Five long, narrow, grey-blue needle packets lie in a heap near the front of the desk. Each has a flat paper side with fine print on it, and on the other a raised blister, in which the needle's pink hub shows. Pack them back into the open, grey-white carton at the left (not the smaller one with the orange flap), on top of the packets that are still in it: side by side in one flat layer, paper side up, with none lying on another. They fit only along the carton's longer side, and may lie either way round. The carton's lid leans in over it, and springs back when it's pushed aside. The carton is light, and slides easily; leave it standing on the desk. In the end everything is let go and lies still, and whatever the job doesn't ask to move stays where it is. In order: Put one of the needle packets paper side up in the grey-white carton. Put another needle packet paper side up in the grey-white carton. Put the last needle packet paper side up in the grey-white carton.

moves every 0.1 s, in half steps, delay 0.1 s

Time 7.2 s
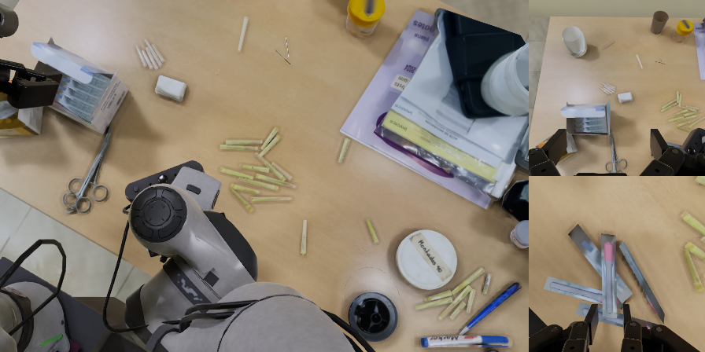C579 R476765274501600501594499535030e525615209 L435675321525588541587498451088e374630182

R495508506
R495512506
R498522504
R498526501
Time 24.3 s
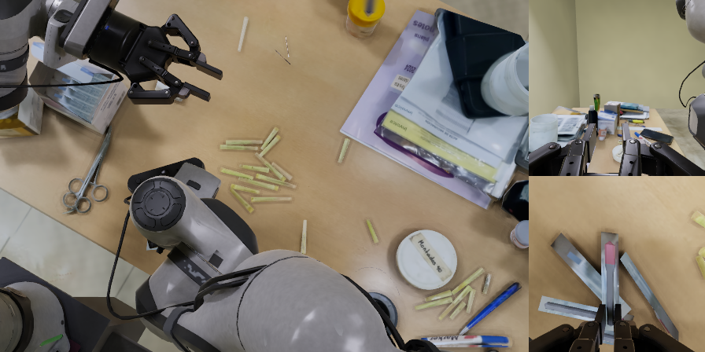C579 R473771277500600500596500529013e529621217 L490693319590500456456500410031e356628278

R502498496499500498488
R502498496499500498488
R502498496
R503498498
R503498498
hold
R502472499
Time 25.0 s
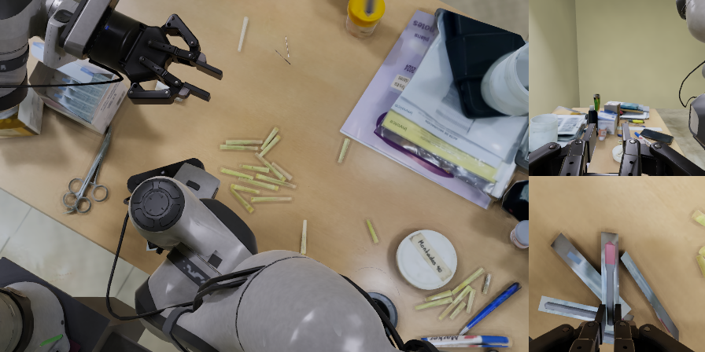C579 R473771277500600500596500529013e529621217 L490693319590500456456500410031e356628278

R502446499
R503422505503498505490
R507406510509496509490
R521408519518488519490
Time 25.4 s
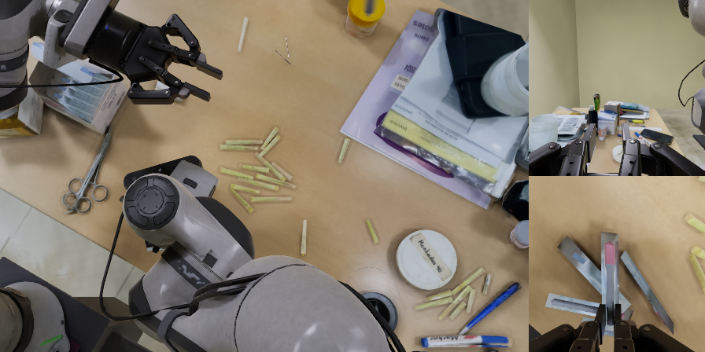C579 R473765277500600500596500529013e530618214 L490693319590500456456500410031e356628278

R534416523529482526490
R539424531536480533490
R543428533540478535490
R544428535540478535490
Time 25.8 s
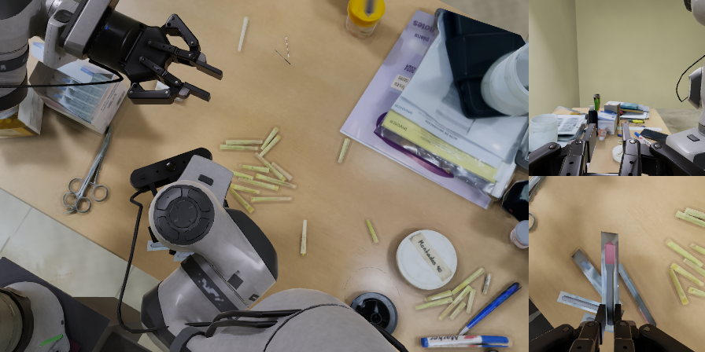C579 R476754281488599512593507536013e535611205 L490693319590500456456500410031e356628278

R542426539542478534490
R541426544544478535490
R541424550546478533490
R535422556547480538490
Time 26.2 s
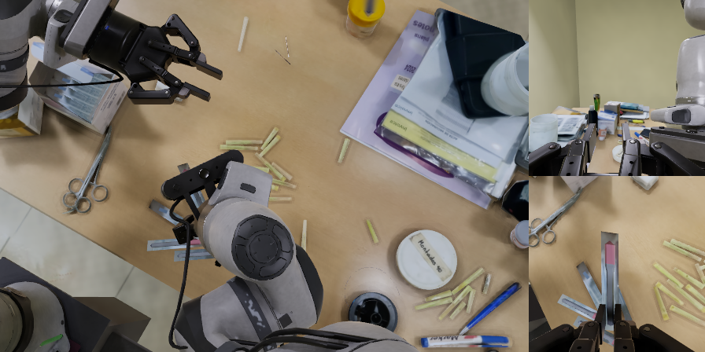C579 R483745285472592527587513548013e545609198 L490693319590500456456500410031e356628278

R526416560547478542490
R521408566548478547490
R518400570549478548490
R519392575551478550490
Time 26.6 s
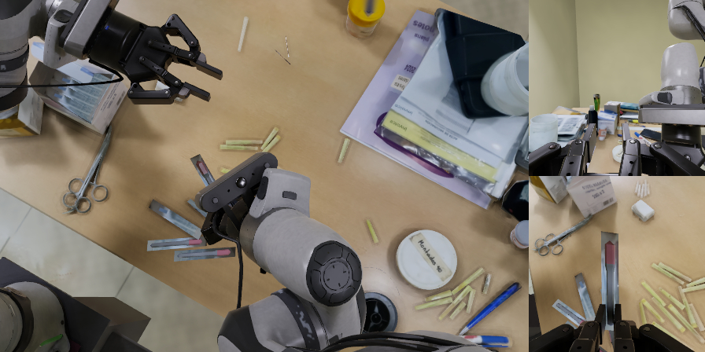C579 R489739288457582538579515559013e563613197 L490693319590500456456500410031e356628278

R520386576553480550490
R524382579554480552490
R531378584556482554490
R538374588556484554490
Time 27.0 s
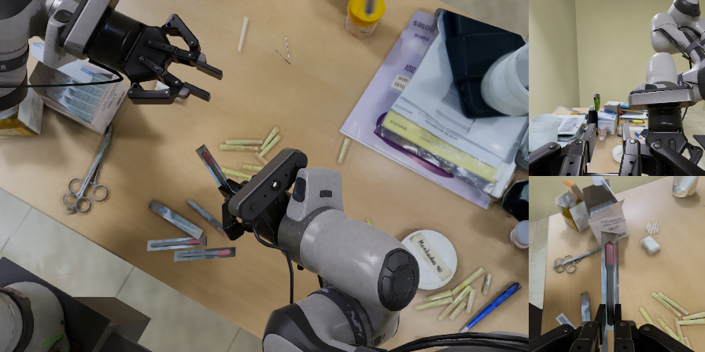C579 R492730293437563544567516572013e590632194 L490693319590500456456500410031e356628278

R546376588554484552490
R553376588556484554490
R558374588557486552490
R553390578546494543490
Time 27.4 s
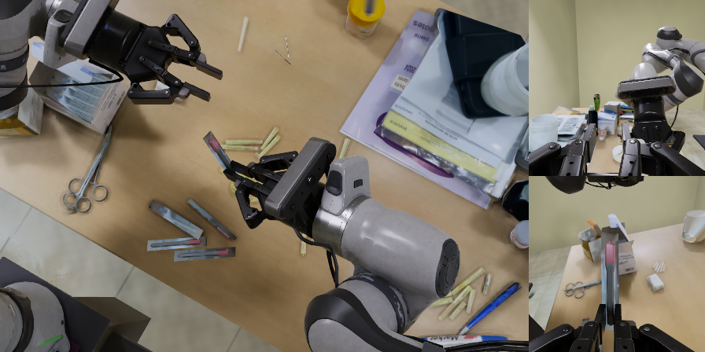C579 R494722298423545545556514582013e609657188 L490693319590500456456500410031e356628278

R558390577546496543490
R562392576547494542490
R561394579550492543490
R564398582551494544490e487618492
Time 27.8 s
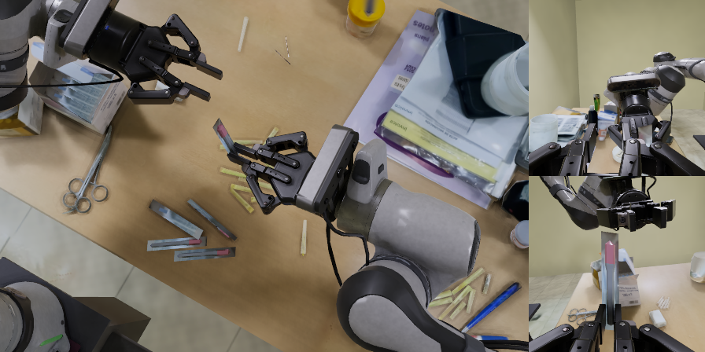C579 R495713302413524542545510589013e615686181 L490693319590500456456500410031e356628278

R552416576540500535490
R540436570528506522490
R530452562520510510490e496492525
R526464557513512505490e497476527
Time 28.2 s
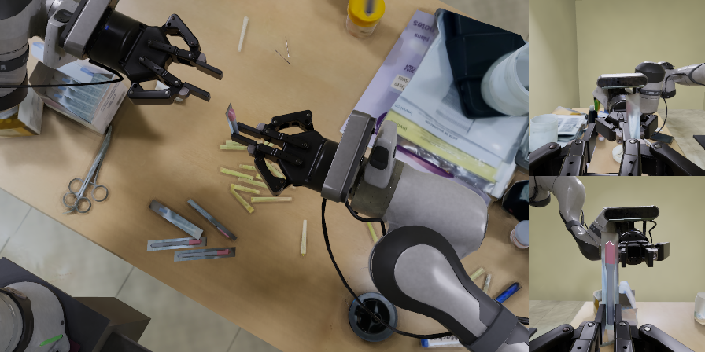C579 R496705307408504539539504592013e613698182 L490693319590500456456500410031e356628278

R531472557511514502490
R536480558509516499490
R541484557508516497490
R542484556508516497490e502456516
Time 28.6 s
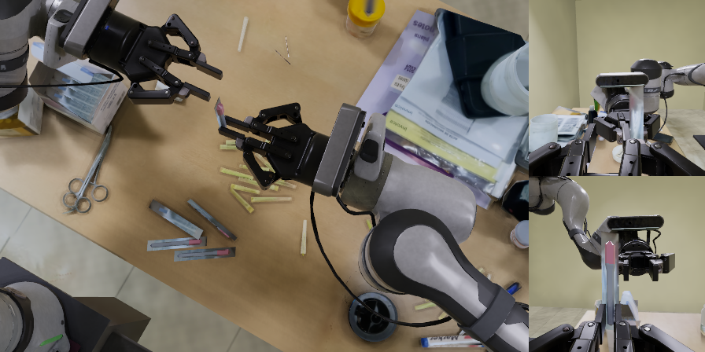C579 R491702309407500537537503593013e612697186 L490693319590500456456500410031e356628278

R547486555507518495490e504456509
R550488553507518495490
R552490549505516494490
R555490546505516494490
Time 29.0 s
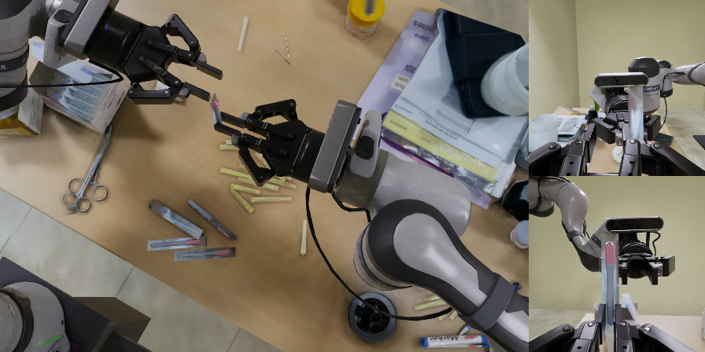C579 R490702310407499537537503593013e612695188 L490693319590500456456500410031e356628278

R555490546507516495490
R555488546507516495490
R547490538505514497490
R534494523502510496490
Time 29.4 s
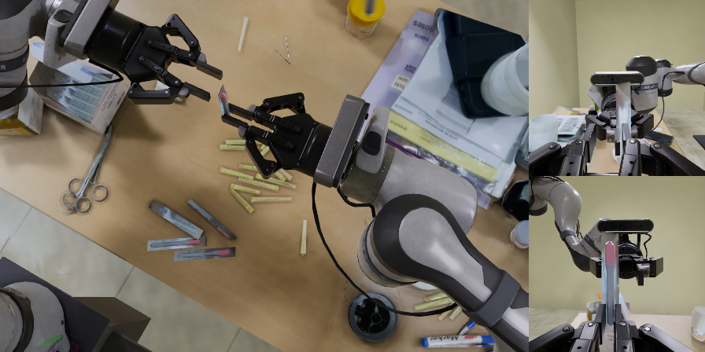C579 R494701314409500541541501591013e612694188 L490693319590500456456500410031e356628278

R517498507
R506502498
R501502494
R498500494
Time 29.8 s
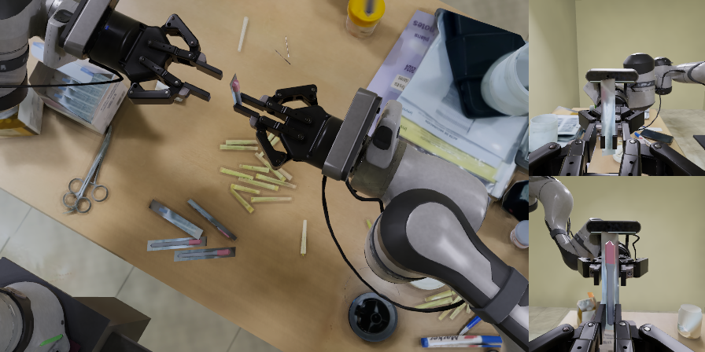C579 R498700316410501544544500590013e613692188 L490693319590500456456500410031e356628278

R498500494
R498500494
R499500496
hold
hold
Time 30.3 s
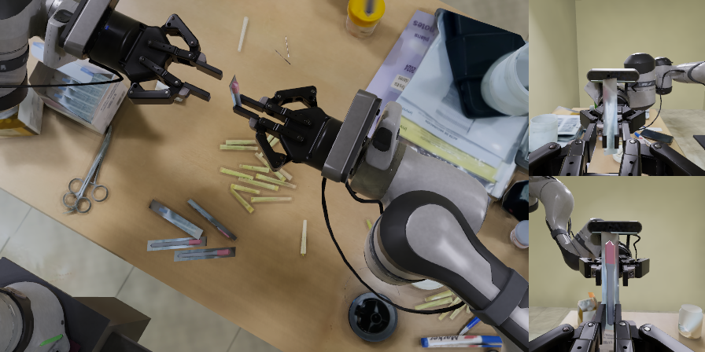C579 R497700316410501544544500590013e613692188 L490693319590500456456500410031e356628278

hold
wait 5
L519498492498498494500
L536496482496498488500
L544496479497498490500
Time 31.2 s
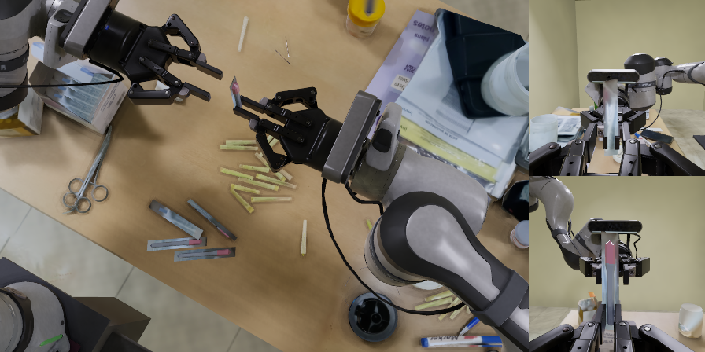C579 R497701315410501544544500590013e613692187 L490693319590499456456500410031e356629279

L548500481499498491500
Re501480504 L545502487498494494500
Re501476504 L540504491499494496500
L531506495502492496500
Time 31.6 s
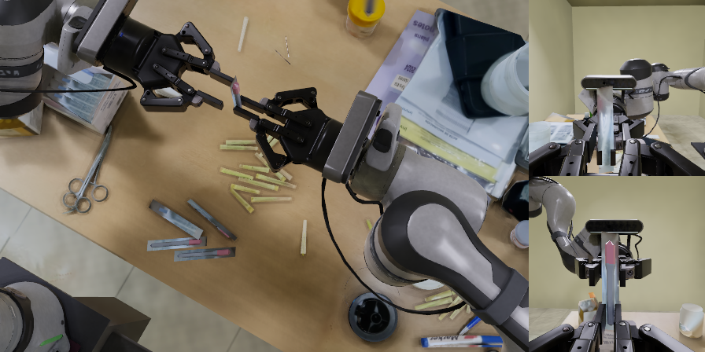C579 R497701315410500544544501590013e613692187 L495692316588496454454499411031e356631282

L523506498503492498500
L516506501503492498500
L514506502503492498500
R497504500 L514506502503492498500
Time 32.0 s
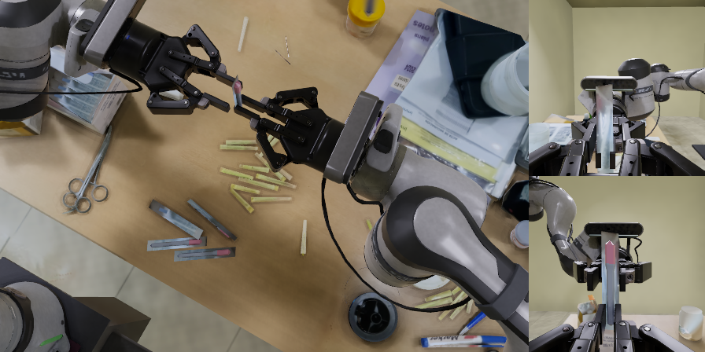C579 R498700316410499544544501590013e613691187 L497692315589495454454499411031e356632283

R497504500 L514506502503492498500
R494504499 L512504499502494499468
R497502500 L508502497502498499468
L504500499502500499472
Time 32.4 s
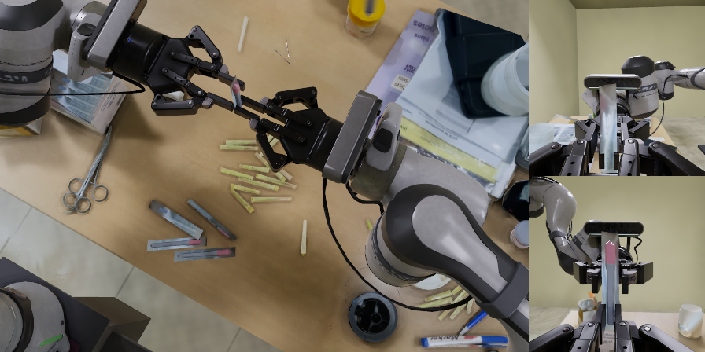C579 R497700315410501544544500590013e613688188 L498692315590495456456500410023e356632283

L503500500500500500481
L501498502500500500487
L501498502500500500487
L501498502500500500487
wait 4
R500500500501500502518
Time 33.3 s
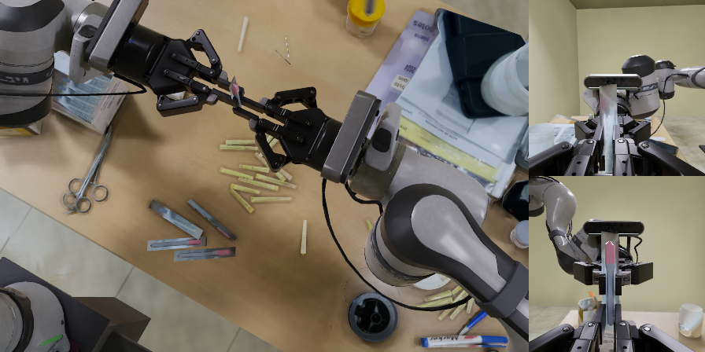C579 R497701315410501544544500590012e613688188 L498693315590495456456500410013e356632283

R500500500501500502518
R500500500501500502518
R500500500501500502509
hold
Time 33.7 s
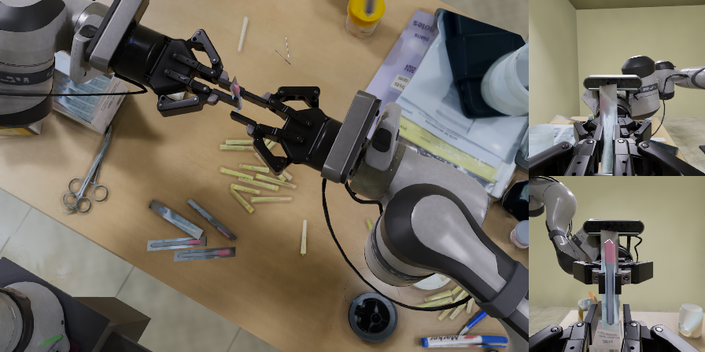C579 R497700315410501544544500590031e613688188 L499692315590495456456500410013e356632283

hold
hold
hold
hold
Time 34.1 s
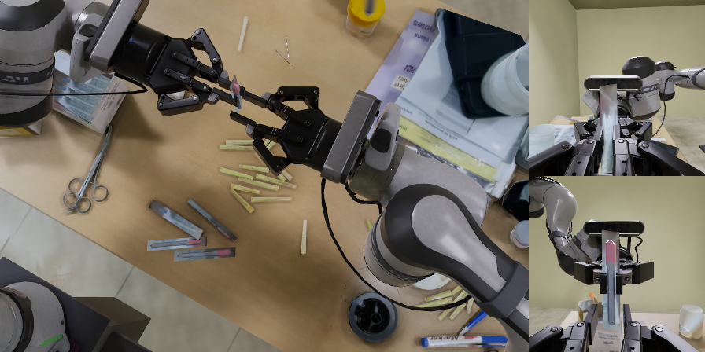C579 R497700315410500544544500590030e613689188 L499692315590495456456501410013e356632283

hold
hold
R528500487 L473506510
R553500474 L446508521
R562500460497496490500 L426518521508500514490
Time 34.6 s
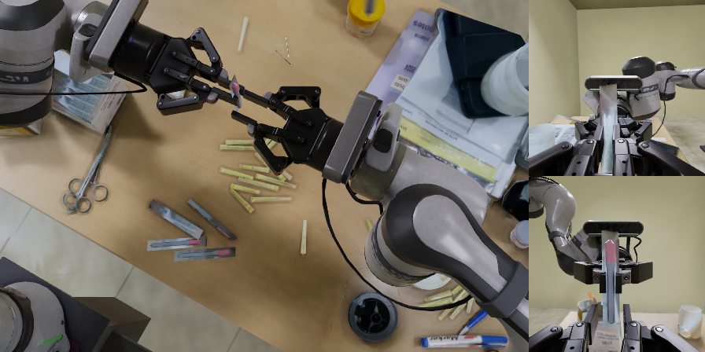C579 R499700316410500544544500590030e613689187 L498692316590495457457500410012e356632283

R563502447496492481500e518400433 L415524512514504527490
R547506439492486464500e506348444 L412530497518506539490
R533508440488484449500 L414538483520508552490
R520512442486482439500 L419550472522510558490
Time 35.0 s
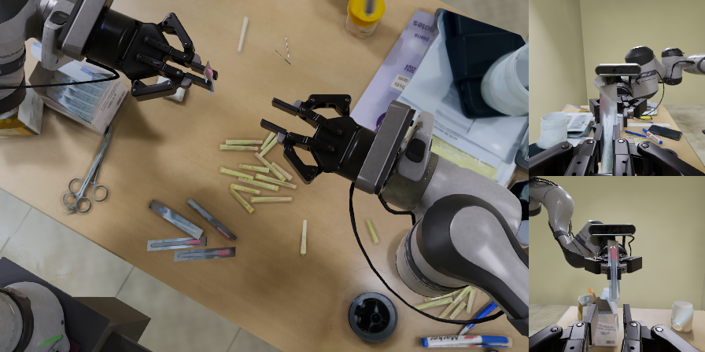C579 R509699312410503544544497590030e615683179 L488694322592504460460504408012e353629276

R514518441479482434500 L420562467521510564490
R514526441477482430500 L418572465521510566490
R520530442476482429500 L415576467521508566490
R527534441478484427500 L412578470518506566490
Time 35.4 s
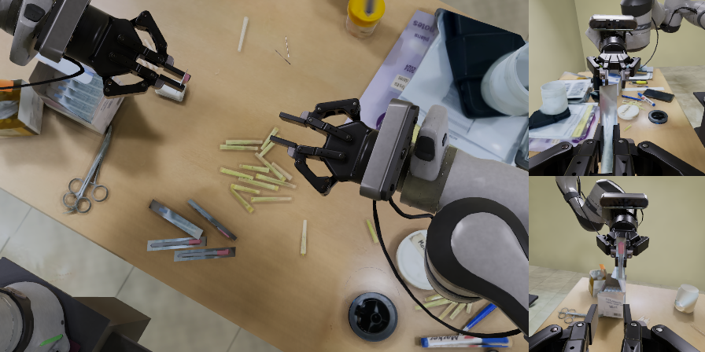C579 R511697305410525536535490593030e613660174 L478697321587531462458507410012e357619262

R534534444478486427500 L413578474518504563490
R539534448480488428500 L412578477518504563490
R540532449480488428500 L413576481520502562490
R542530453482490430500 L414572483519500560490
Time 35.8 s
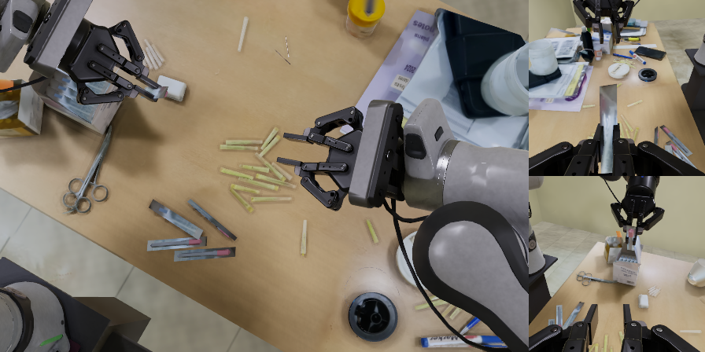C579 R514699298418551527524487596030e604639171 L467704320574557466455506411012e363611249

R543526457482490430500 L414570483519500560490
R545522460483490431500 L414570483520500559490
R548520463484492430500 L414570483520498559490
R549516465485492432500 L414568483519498558490
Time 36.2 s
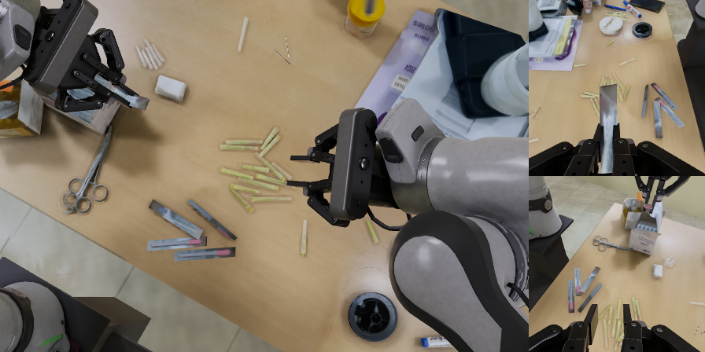C579 R518701290437576516511488599030e592623167 L455711320554581476453505412012e367608239

R550514467485492432500 L413566481519498558490
R550510467487492433500 L413564481520498555490
R551506471487492433500 L413562481520498555490
R549502472488492435500 L414560483520498555490
